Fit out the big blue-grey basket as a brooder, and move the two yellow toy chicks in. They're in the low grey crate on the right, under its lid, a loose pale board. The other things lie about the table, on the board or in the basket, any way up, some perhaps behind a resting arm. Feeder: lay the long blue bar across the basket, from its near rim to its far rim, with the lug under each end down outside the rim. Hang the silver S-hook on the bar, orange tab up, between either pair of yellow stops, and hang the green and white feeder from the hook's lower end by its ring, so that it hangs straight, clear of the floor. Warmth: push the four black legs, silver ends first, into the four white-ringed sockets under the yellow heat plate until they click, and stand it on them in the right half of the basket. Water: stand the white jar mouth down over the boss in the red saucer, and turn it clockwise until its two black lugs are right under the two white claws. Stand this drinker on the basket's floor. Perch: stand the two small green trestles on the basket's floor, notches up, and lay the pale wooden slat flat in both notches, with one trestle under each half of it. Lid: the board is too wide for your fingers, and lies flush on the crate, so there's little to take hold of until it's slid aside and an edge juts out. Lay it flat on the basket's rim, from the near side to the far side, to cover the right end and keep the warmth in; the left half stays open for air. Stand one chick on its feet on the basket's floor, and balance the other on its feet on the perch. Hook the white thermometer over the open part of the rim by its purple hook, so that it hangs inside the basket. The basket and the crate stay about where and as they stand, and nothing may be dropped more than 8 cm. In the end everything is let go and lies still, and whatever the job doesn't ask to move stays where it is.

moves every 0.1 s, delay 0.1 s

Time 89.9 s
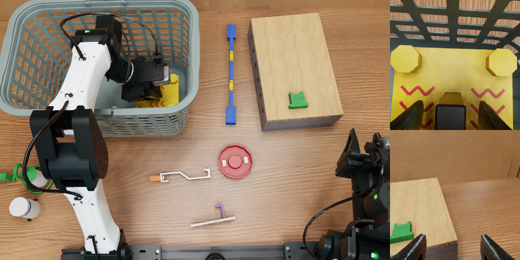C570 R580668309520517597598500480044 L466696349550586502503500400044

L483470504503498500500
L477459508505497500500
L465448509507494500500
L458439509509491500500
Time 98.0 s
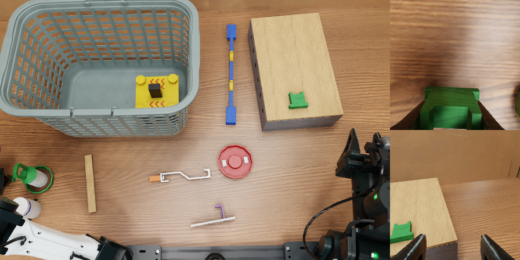C570 R580668309520517597598500480044 L358719296500597525600500500036

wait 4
L497488502501500502490
L494477503501500503490
L495460505503500503490
L494444508505500504490
L494425512507500507490
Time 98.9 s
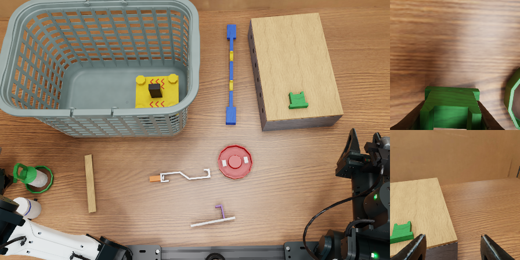C570 R580668309520517597598500480044 L360717295504597523600496500036

L498415515509500508490
L502411516511500509490
L505412517513500509490
L508413516513500510490
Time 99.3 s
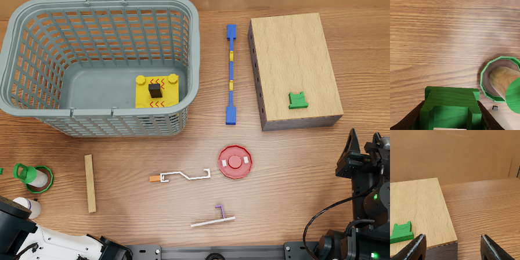C570 R580668309520517597598500480044 L362692297500596527600500500036

L511414516513500511490
L516415518514500512490
L520416518514499512490
L525418520515499512490
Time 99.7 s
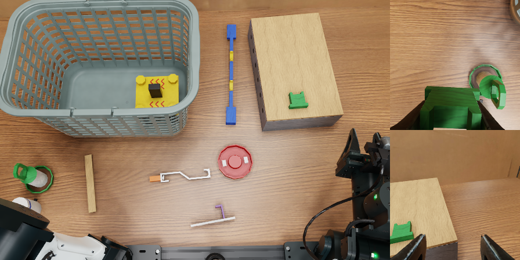C570 R580668309520517597598500480045 L367671301493594535600507500036

L528421521515499511490
L535427525515499509490
L539433528515499508490
L544444534514499505490
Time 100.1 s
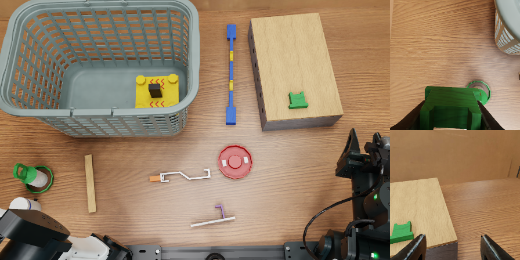C570 R580668309520517597598500480045 L376650308484588545598518500036

L546453537513499502490
L545474541509498496490
L543490543505496493490
L539512542499495490490
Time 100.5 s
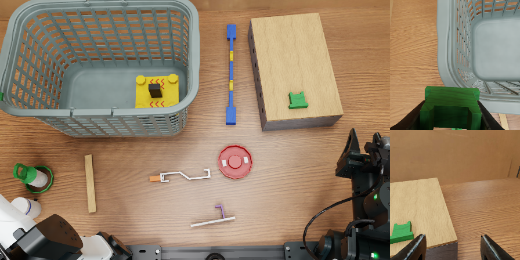C570 R580668309520517597598500480045 L396640324488583555599516497036

L534529541494494488490
L525545538489493489490
L521554535487493490490
L515560531486494492490
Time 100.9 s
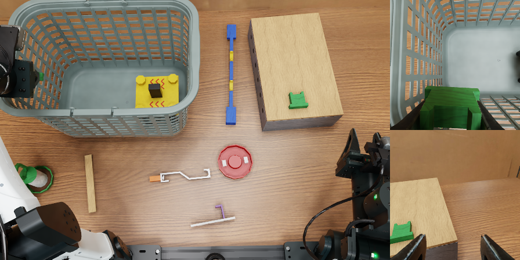C570 R580668309520517597598500480045 L407650336497587548600505496036

L512562528487495494490
L507564525487495496490
L505565523488496497490
L500567523490497499490
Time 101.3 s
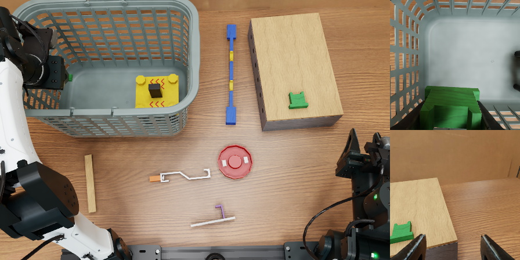C570 R580668309520517597598500480045 L412671347502594535600498499036

L497568522491497500490
L494567522493498501490
L491567522494498502490
L489562519496498503490
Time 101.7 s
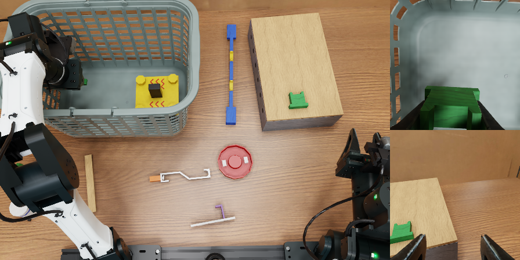C570 R580668309520517597598500480045 L411696357502596528600497501036

L489558515497499503490
L492548507497499502490
L495540502
L497529499
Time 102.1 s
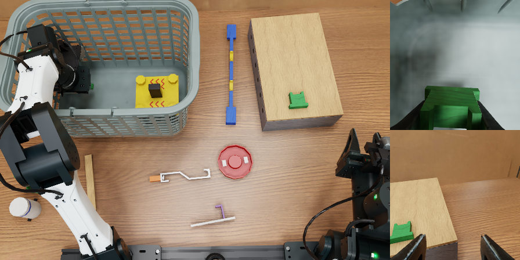C570 R580668309520517597598500480045 L409711361501596527600499501036

L498522499
L498514498
L498509498
L498507498
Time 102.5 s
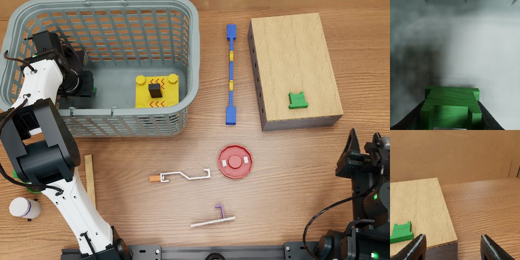C570 R580668309520517597598500480045 L409716361501597526600499501036

L498506499
L498506499
L498506499
L498506499
L499504499
L499502499
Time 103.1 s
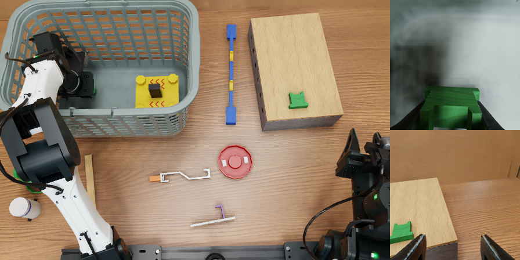C570 R580668309520517597598500480045 L409717361500597525600499502036

hold
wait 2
L499500500501500500514
L499500500501500500514
L500499499500500500513
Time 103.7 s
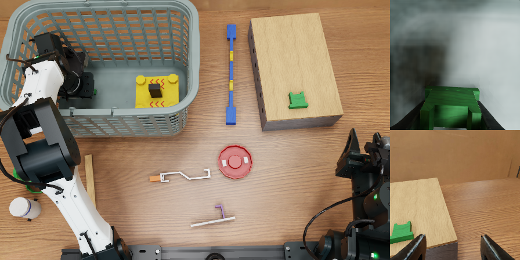C570 R580668309520517597598500480045 L409718361500597525600500502048

L499498500
L499498501
L500498501
R496500504496498500540 L499487501501500501500
R491501509492496501540 L498477500502500501500
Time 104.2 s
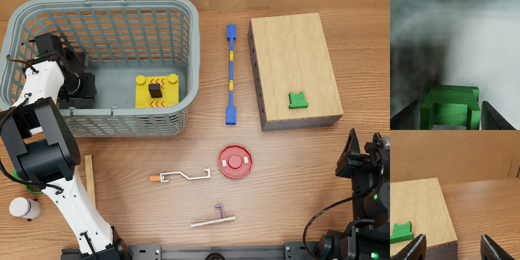C570 R580668309520517597598500480055 L409718361500597525600500502049

R482507519484492503522 L500461499504501501500
R474507526480489504500 L500445500507501502500
R467514531476488503500 L507430497509502502500
R463521534474488502500 L512424492511502501500
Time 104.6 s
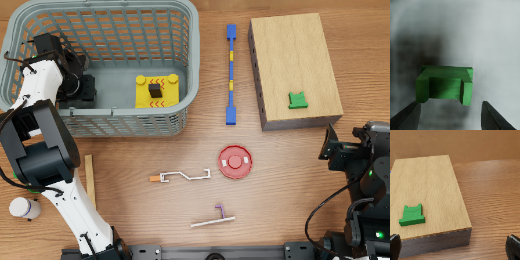C570 R574675315509539592599500490086 L410714357501598521600498502049

R462525533476489501500 L514421491514502502500
R464526532478490500500 L517422489516502502500
R471525528485493499500 L516423490518501502500
R478519527491495499500 L512422491521500503500
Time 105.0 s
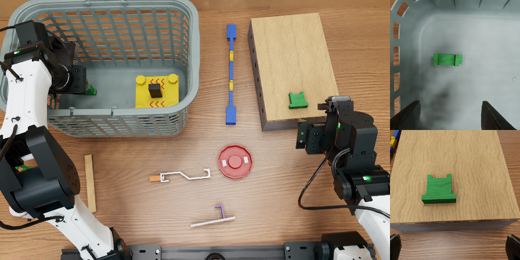C570 R562689324497567574600500504086 L412691354497594533600502501049

R487511521497498499500 L505423487523497504500
R493505517 L501424483525495505500
R496496512 L499429473525493505500
R496494508 L498433465525491506500
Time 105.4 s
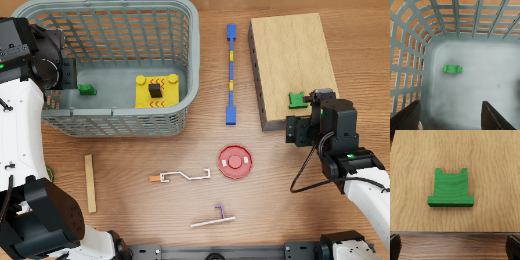C570 R559696329495572569600500507087 L414668350491583555600508505049

R496494507 L496444453526489505500
R496494507 L494451445527486505500
R496494507 L496464437527485504500
R496493506 L497472434528484504500
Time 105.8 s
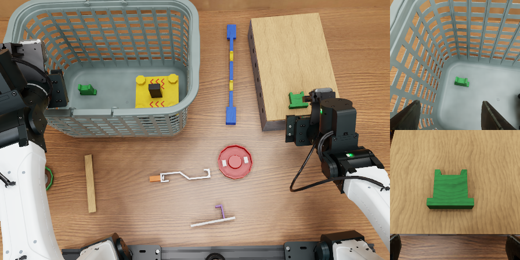C570 R559696329496572569600500507087 L414650335479561576598511518049

R497492506 L500487433529484504500
R498493505 L501497434530484503500
R499497503 L502518444525486501500
L502533453521488499500
